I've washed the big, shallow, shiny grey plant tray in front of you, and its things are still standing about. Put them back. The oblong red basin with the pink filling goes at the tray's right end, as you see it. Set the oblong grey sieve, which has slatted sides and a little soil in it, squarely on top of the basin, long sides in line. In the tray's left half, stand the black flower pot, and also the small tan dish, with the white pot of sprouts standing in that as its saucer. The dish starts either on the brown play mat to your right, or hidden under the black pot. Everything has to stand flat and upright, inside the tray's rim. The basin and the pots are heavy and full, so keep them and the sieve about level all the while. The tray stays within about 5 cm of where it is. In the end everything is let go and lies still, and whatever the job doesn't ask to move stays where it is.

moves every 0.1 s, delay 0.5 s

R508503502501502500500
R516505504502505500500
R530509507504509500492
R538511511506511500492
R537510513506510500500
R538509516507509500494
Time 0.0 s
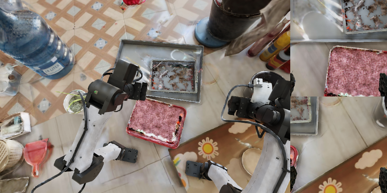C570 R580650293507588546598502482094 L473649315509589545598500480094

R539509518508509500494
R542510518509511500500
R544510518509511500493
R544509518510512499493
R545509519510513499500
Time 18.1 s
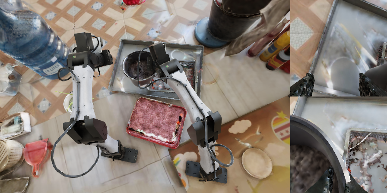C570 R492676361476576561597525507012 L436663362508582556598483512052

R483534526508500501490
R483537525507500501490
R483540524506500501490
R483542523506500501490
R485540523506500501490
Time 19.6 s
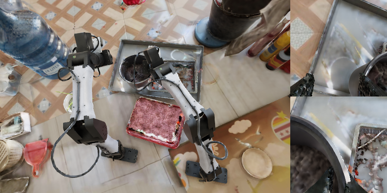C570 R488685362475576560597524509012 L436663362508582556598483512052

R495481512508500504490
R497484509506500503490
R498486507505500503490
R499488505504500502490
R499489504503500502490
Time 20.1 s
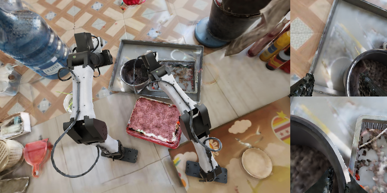C570 R486694364477576560597523509012 L436663362508582556598483512052

R499490503503500501490
R499490503503500501490
R494494505503500501490
R491497507503500501490
R488500510503500501490
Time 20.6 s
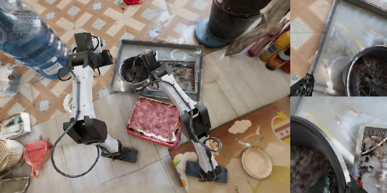C570 R485692366476574563597524509012 L436663362508582556598483512052

R485504512503500501490
R486506510
R488511506
R490513504
R491511504
R492511505
R493512505
R494513505
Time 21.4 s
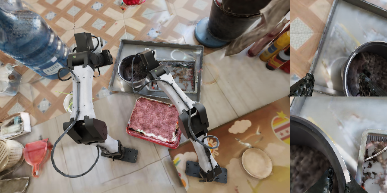C570 R483693368476573564597524510012 L436663362508582556598483512052

R494515504
R495518502
R496520500
R496522500
R497521499498500500538
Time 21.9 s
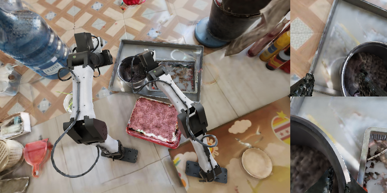C570 R482693369475572565597524510012 L436663362508582556598483512052

R496519500498500500538
R500525495496500497527
R507543484488499490500
R511556479484499486500
R512559478482499486500
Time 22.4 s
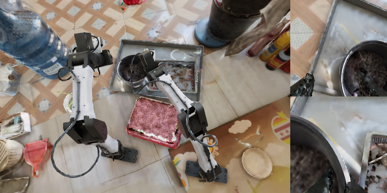C570 R481692371473568568596527511022 L436663362508582556598483512052

R513559478482499486500
R515556480483500487500
R514552482484500488500
R512544484486500489500
R511542484486500491500
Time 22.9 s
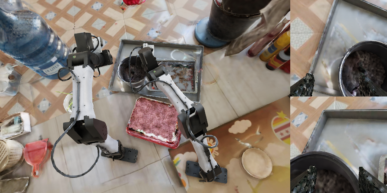C570 R477683375467557575593535514049 L436663362508582556598483512052

R509540484486500492500
R509539484486500493500
R508537485487500493500
R508537485487500493500
R510528485487500493500 L502509500
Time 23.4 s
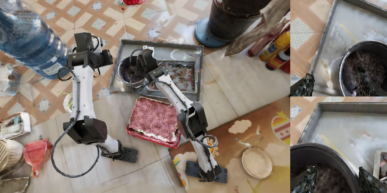C570 R478687374470561574594530514049 L436663362508582556598483512052

R508499491493500497500 L504517500
R500500500500500500500 L500500500
R500500500 L500500500
R499497503 L500492501
R499498503
R499498503
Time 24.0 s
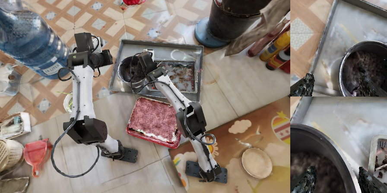C570 R480695371473568568596527511049 L436665362508583555598483512052

R499498503
R499498503
R499498503
R499498503
R499497503 L500498498
R499498503 L500497499
R499498503 L500496499
R499497503 L500496499
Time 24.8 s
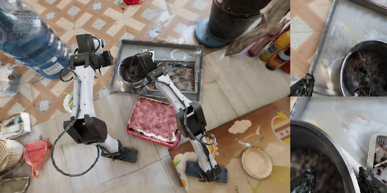C570 R480695371474569567596526511049 L436666362508583555598483512052

R499497503 L500496499
R501489503 L502504499
R504480503 L505512499
R507468503 L509526500
R510457502 L512534502
R508452503503500502500 L509529505
R518444502505500503500 L506523507503499501500
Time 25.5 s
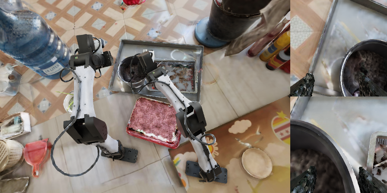C570 R480695371474569567596526511049 L436666362508583556598483512052

R530442500506501504500 L503518509505498502500
R533444498506501504500 L502516508504498502500
R540441498506502505500 L502515506503498502500
R526434502510501506500 L499506507503498502500
R535441502508502505500 L498509506503498502500
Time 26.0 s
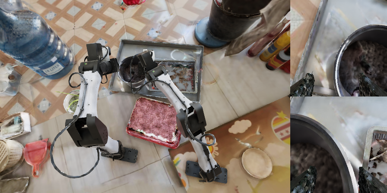C570 R482694368476574563597523510049 L442680360511584553598481510052

R546450502506504503500 L499512505502498502500
R543454502506504503500 L499512503
R551458504506505501500 L500513503
R557461504505506500500 L499515505
R565466503504507499500 L500520504
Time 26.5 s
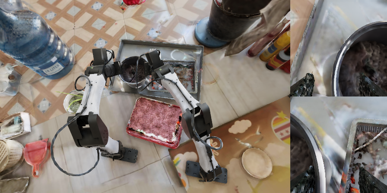C570 R490693366475577559597525509050 L443686361511583555598481510052

R560467504505508498500 L499518502
R565470504504508497500 L498519501498498502500
R564470502504508497500 L498516503
R571472501503508496500 L499518504
R566471503504509495500 L498517503
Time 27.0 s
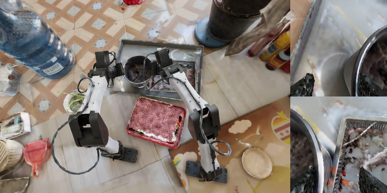C570 R500693364472578555595529509050 L445690362511582557598480509052

R559468505505509494500 L498515502
R563469503505510493495 L497513503
R570471500504510493495 L497513502498499502500
R567471501504511493500 L497513501497499502500
R576472502504512492500 L497513501497499502500
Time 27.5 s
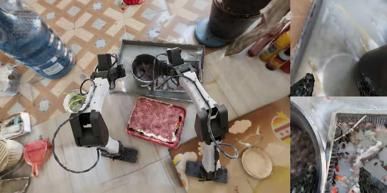C570 R512696363470580551595531507050 L446694361511582557598480510052

R566470503505512491500 L497512501497499502500
R557469502505510491500 L498511501
R563471501504511491500 L499506500
R574473499503511491500
R572473500504512491500
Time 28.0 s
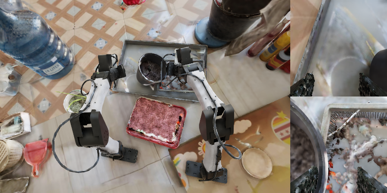C570 R520697362470582549595532505046 L445695362510581558598481510052

R575475498503511492500
R540466501506505495500
R524462502508500497500
R523462502508500498500
R527463504508501499500
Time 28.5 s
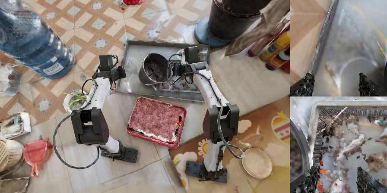C570 R537701361477586546596527496046 L445697362508583556598483511052

R530463504508502499500
R526464505508501499500
R517463506509500500500
R512463507509499500500
R511463508509500500500
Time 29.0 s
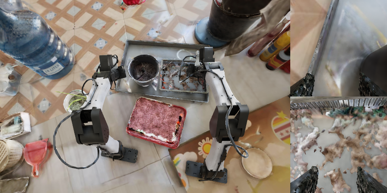C570 R550703359484589543597522491046 L445697362508583556598483511052

R512463509509500501500
R513463509509500501500
R514463510509500501500
R512463511510500501500
R508463512510500501500
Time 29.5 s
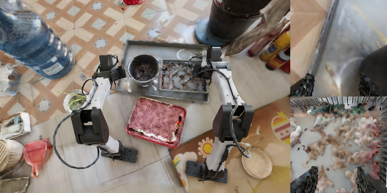C570 R557704357486590541597521489046 L445697362508583556598483511052

R505464513510500501500
R503464513510500501500
R503463513511500501500
R504464513510500501500
R504466512510500500500
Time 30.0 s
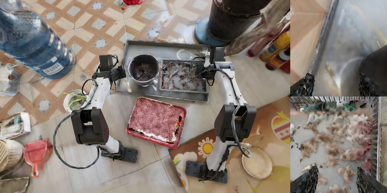C570 R560704356486591540597520488046 L445697362508583556598483511052

R503471509508500500500
R501479504506500500500
R500483502505500500500
R500487502504500500500
R500493502
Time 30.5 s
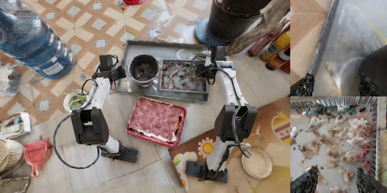C570 R561701359485589543597522489046 L445697362508583556598483511052

hold
R501503502
R501503502
R501503501
R500504501
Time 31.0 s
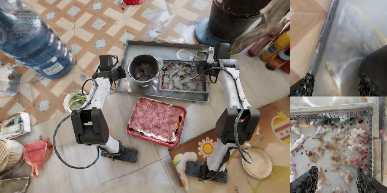C570 R561695359485587548597522490046 L445697362508583556598483511052

R500504500
R500504500
R500505499
R500505499
R500505499
R500505498
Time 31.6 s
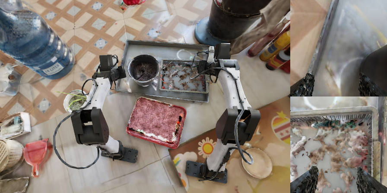C570 R561694360485586549597522490046 L445697362508583556598483511052

R500505498
R500504499
R500504499
R500504499 L498490500
R500504499 L496481500
R500504499 L494466498
R500503499 L492451496
R500503499 L509447500501504500500
R500503499 L524448501500509500500
R500503499 L536467506499512500500
R500502500 L542488508498513500500
L530506504495510499500
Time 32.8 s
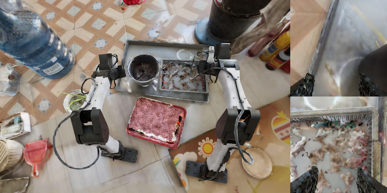C570 R561694360485586549597522490046 L445693363508583555598483511052

L517525500494506499500
L509528499496503499500
L506521499
L506522501
L507518504
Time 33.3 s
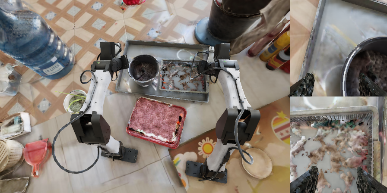C570 R561695360485586548597522490046 L456680367514581558599483500052

L507519505
L505518505
L504516505
L503515505
L503514504
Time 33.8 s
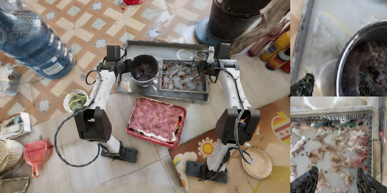C570 R561695360485586548597522490046 L458689365515583554599483499052

L503514504
L503514503
L503513503
L502510503
L501508503
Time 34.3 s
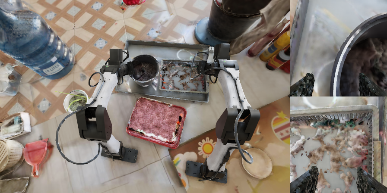C570 R561695360485586548597522490046 L459693366515582555599483498052

L500507502
L500507502
L500507501
L500507501
L500506501
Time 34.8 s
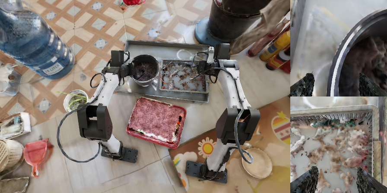C570 R561695360485586548597522490046 L460696366516582555599483497052

L500504501
hold
hold
hold
hold
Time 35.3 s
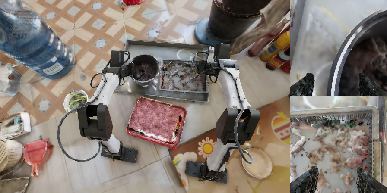C570 R561695360485586548597522490046 L460697366516582555598483498052

L500499500500500500460
L500499500500500500460
L500499500500500500468
L497501499499500501487
L500501498499501500492
L499500498499500500492
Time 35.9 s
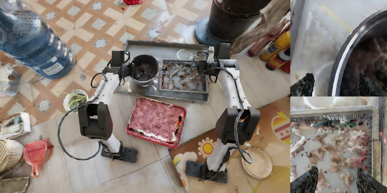C570 R561695360485586548597522490046 L460698366516582554598483498032

L499500498499500500492
L499500498
L499501498
L502483504503500498492
L505465510507501496492
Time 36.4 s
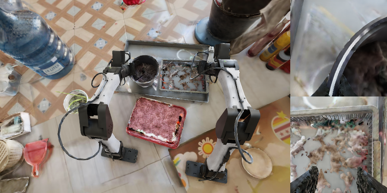C570 R561695360485586548597522490046 L461697367516582555598482498009

L507447513511501494492
L509429517514501493492
L510430520516501492492
L511431523518501491492
L513432527521502490492
L513432528522502490492
L513432529522502490492
L513432529522502490492
L513434528521502490492
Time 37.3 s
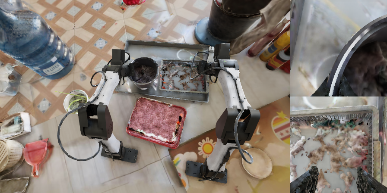C570 R561695360485586548597522490046 L460697364514586549599485499009

L511433528520501491492
L508437525516501493492
L503452521511498494492
L498471518506495496492
L491492523501489496492
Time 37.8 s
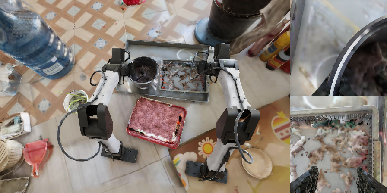C570 R561695360485586548597522490046 L460693366515585551599484498009

L486508531497485497492
L483516543497481497492
L480520549498479498492
L481514539500482499492
L482510532501482500492
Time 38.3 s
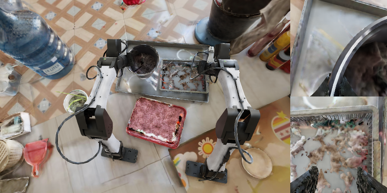C570 R561695360485586548597522490046 L460679372517579559598480499009

L485507528501482500492
L490503524502485499492
L492503526504489499492
L493503525504492500492
L493503526504494501492
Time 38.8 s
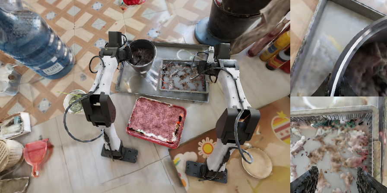C570 R561695360485586548597522490046 L455686383508583555596478519009

L493502526505495501492
L492500522505495501492
L492500519505495502492
L492501519505496502492
L493502520506496502492
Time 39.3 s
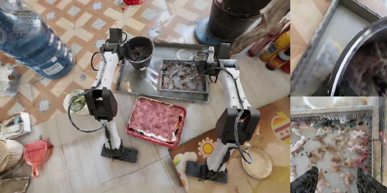C570 R561695360485586548597522490046 L454688389504585553593478529009

L493503521506497502492
L494502520506497502492
L494499519506497502492
L495495517507497502492
L495494516507497502492
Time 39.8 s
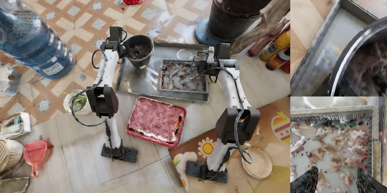C570 R561695360485586548597522490046 L452690392503585553593478531009

L495494516507497502492
L496494516507497502492
L496494515507497501492
L497495514506498501492
L499495512506499500492
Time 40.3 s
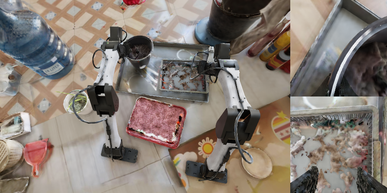C570 R561695360485586548597522490046 L452692393503586552592478531009

L499495509505499500492
L500495506504499500492
L500496503
hold
hold
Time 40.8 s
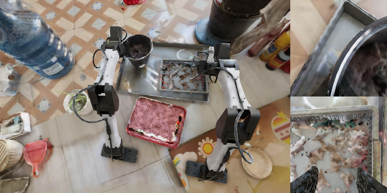C570 R561695360485586548597522490046 L451692395500584554592479532009

hold
hold
R509502499500499500494 L500501498
R519505499500498501494
R532508499500497502487 L501501498
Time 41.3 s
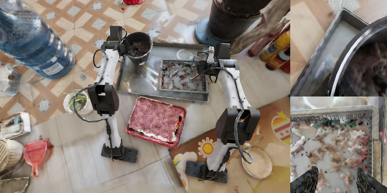C570 R561695360485586548597522490046 L451691397500582557592477532009

R539511500500495503490
R538513499500493504495
R534516498500491505488
R530519498500490505488
R525519498500490505493
R515528498500491504493 L500498499
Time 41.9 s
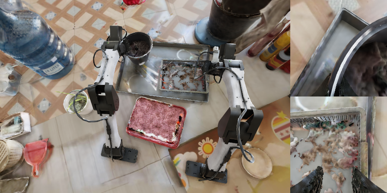C570 R571696360485586549597523488030 L451691397500582557592478532009

R506536498500492504493 L500497500
R495543500501493503493 L501497500
R489550501501494502500 L501497500
R485543501501496502500 L500497500
R482532505503496501500 L500497500
